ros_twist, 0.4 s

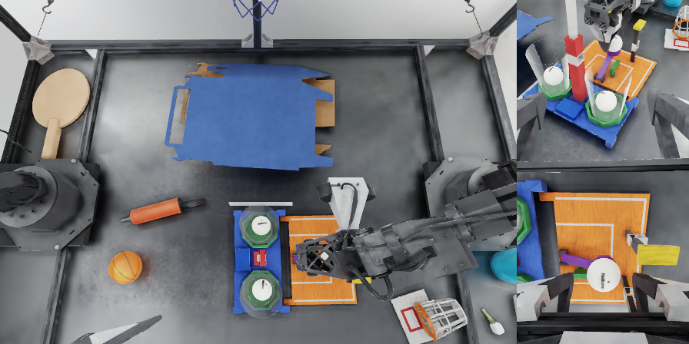R -116 -134 85, -1 1 -100, 3 -100 -1, 63. L -241 123 234, 52 -80 -31, -84 -54 1, 80. Camera -127 0 688, 29 1 -96, 0 -100 -1

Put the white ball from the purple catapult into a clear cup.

right_twist: {linear: {x: 0.001, y: 0.002, z: -0.007}, angular: {x: 0.00, y: 0.00, z: 0.00}}
right_gripper: {position: 0.062}
left_twist: {linear: {x: 0.000, y: 0.000, z: 0.000}, angular: {x: 0.00, y: 0.00, z: 0.00}}
left_gripper: {position: 0.081}
